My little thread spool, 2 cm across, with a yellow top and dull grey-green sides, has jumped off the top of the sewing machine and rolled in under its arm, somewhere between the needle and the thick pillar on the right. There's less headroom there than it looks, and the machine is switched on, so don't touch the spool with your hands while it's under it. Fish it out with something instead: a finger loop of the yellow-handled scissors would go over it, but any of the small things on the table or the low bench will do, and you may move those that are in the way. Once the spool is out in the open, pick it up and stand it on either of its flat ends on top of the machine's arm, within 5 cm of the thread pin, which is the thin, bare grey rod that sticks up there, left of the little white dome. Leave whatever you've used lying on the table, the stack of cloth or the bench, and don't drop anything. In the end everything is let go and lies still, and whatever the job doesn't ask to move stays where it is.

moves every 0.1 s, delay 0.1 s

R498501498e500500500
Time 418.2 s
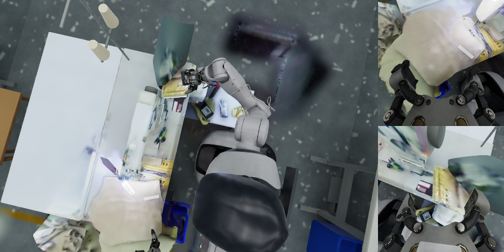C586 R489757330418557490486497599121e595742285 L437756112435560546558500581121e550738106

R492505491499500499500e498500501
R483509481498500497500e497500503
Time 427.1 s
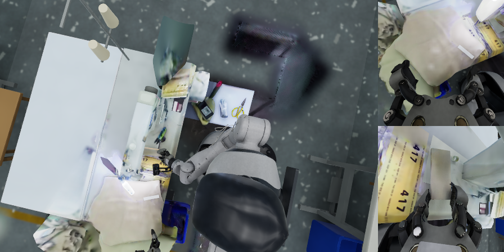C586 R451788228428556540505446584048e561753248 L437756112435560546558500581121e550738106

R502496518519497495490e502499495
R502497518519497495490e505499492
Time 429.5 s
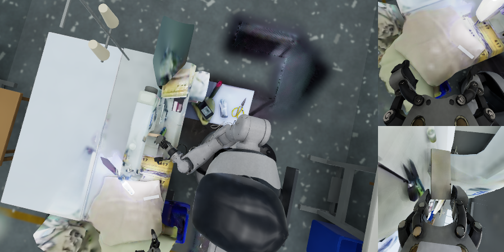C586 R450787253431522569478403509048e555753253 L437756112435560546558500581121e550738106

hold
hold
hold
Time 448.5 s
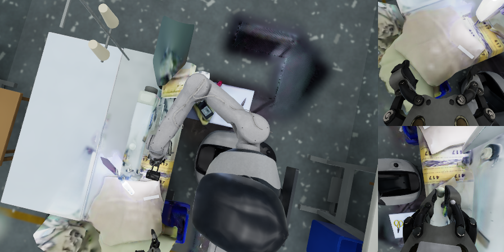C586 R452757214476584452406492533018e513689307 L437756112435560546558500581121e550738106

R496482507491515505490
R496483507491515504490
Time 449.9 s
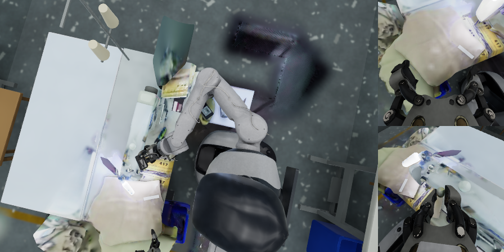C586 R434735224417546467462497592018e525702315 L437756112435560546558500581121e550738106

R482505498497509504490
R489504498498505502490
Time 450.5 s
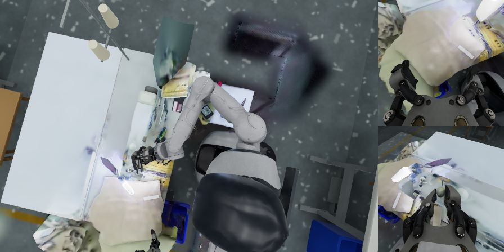C586 R425736225410537479477498597018e521710308 L437756112435560546558500581121e550738106

R494504499498503501490
R493504499499503501490
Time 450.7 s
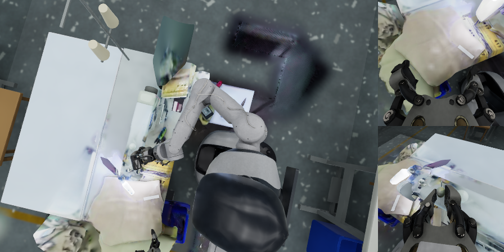C586 R424736225409536480478499598018e521712307 L437756112435560546558500581121e550738106

R492502499499503502490
R494501499499503502490e501513491
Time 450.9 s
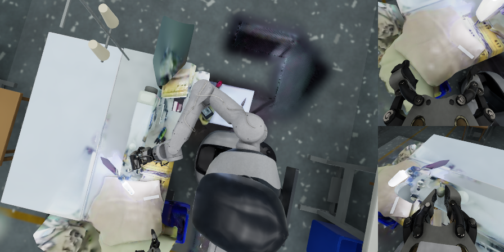C586 R422737225408535482481499598018e520714305 L437756112435560546558500581121e550738106

R498502499e502511494
R500504498
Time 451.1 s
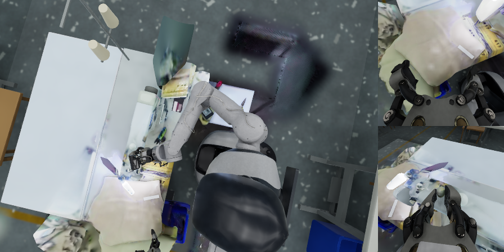C586 R421736225407533483482499598018e520715304 L437756112435560546558500581121e550738106

R500502499
hold
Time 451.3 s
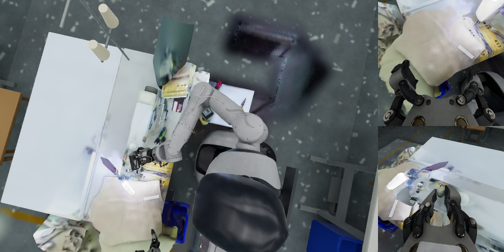C586 R421737224407534484482500598018e521716304 L437756112435560546558500581121e550738106

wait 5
R501506501
R501511502
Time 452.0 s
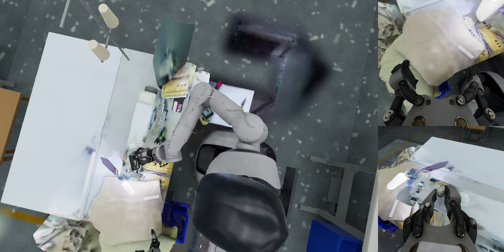C586 R421737224407534484483500598018e521717303 L437756112435560546558500581121e550738106

R501511501
R501509502
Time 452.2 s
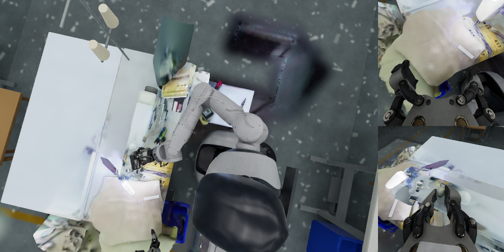C586 R421740224407534483483500598018e521718303 L437756112435560546558500581121e550738106

R501506501e507512497
R500506501e508514496
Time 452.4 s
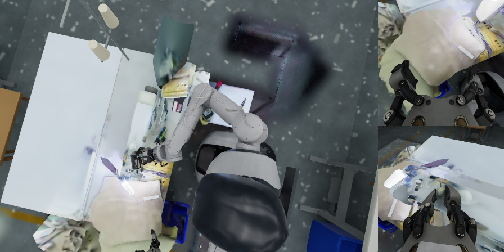C586 R422740224407534483482500598018e522719303 L437756112435560546558500581121e550738106

R501505501499500499518
R501503500500500499518
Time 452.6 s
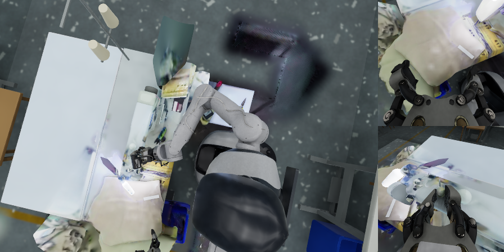C586 R421741225407533484482500598018e524721302 L437756112435560546558500581121e550738106

R501502500500500499514
R501502500
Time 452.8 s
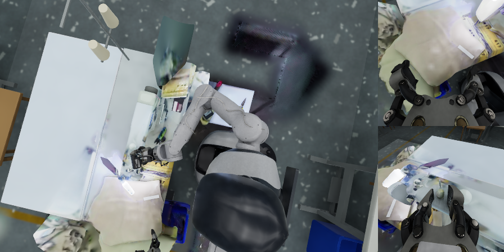C586 R421741225407533483483500598033e524721302 L437756112435560546558500581121e550738106

R501502500
R501502500
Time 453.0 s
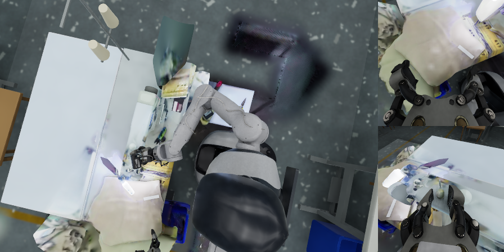C586 R421741225407533483483500598033e524721302 L437756112435560546558500581121e550738106

R501502500
R509494501
R517485503
R521472504500500501515
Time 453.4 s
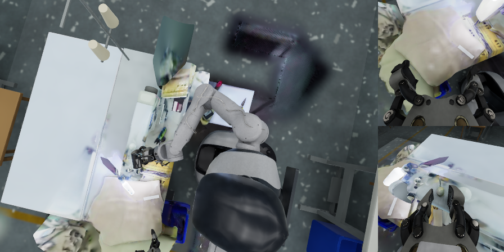C586 R424741225408535484483501598033e524721303 L437756112435560546558500581121e550738106

R521462505500500502515e507494511
R518464504501499503517e507498508
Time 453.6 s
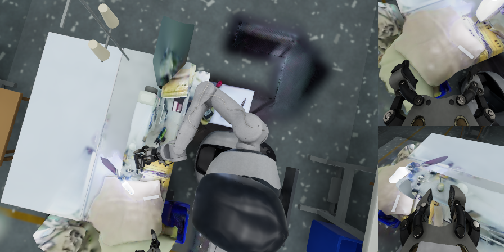C586 R429736226408536484483500599042e525719306 L437756112435560546558500581121e550738106

R515470504500500502509
R508484503500500501505
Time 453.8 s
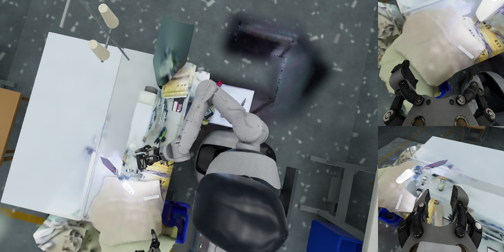C586 R432730226408536484482500598052e526718307 L437756112435560546558500581121e550738106

R501489501e502502501
R498495501e502504499
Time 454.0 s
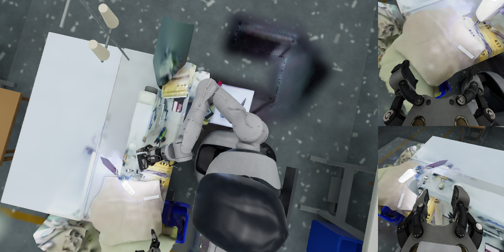C586 R434728227408536483482500598054e526717308 L437756112435560546558500581121e550738106

R499497500
R499496499
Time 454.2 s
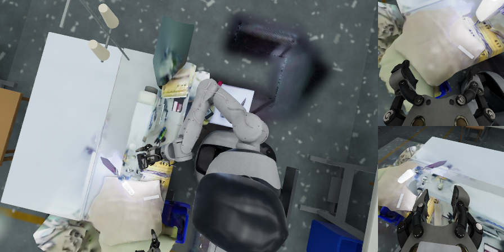C586 R433727227408535484482499598054e527718308 L437756112435560546558500581121e550738106

R499496500
R499497500
R500497500
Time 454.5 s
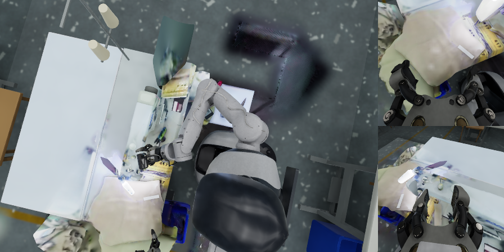C586 R433727227408535484482500598054e527718308 L437756112435560546558500581121e550738106

hold
hold
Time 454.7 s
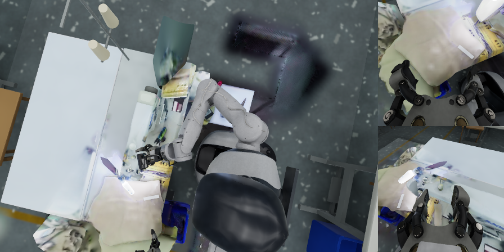C586 R433727227408535483482500598054e527718308 L437756112435560546558500581121e550738106

hold
hold
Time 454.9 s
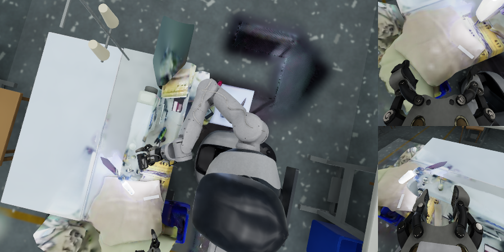C586 R433726227408535483482500598054e527718308 L437756112435560546558500581121e550738106

hold
hold
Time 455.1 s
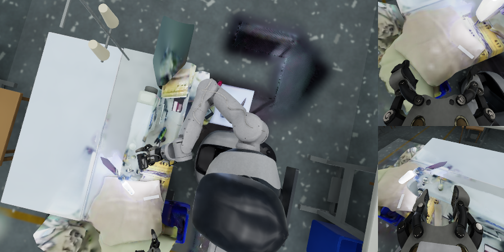C586 R433726227408535483482500598054e527718308 L437756112435560546558500581121e550738106

hold
hold
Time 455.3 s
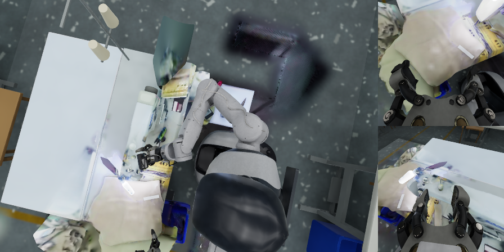C586 R433726227408534483482500598054e527718308 L437756112435560546558500581121e550738106

hold
hold
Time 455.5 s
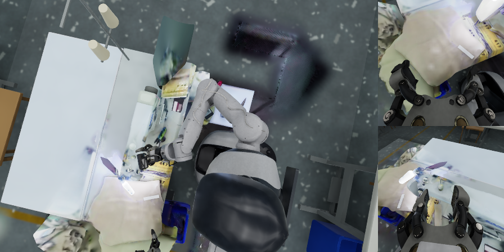C586 R433726227408534483482500598054e527718308 L437756112435560546558500581121e550738106

hold
hold
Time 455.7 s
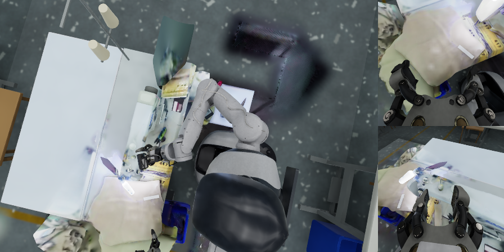C586 R433726227408534483482500598054e527718308 L437756112435560546558500581121e550738106

hold
hold
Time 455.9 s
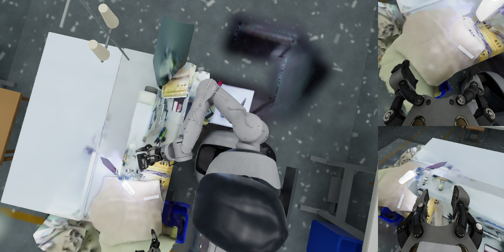C586 R433726227408534483482500598054e527718308 L437756112435560546558500581121e550738106

done
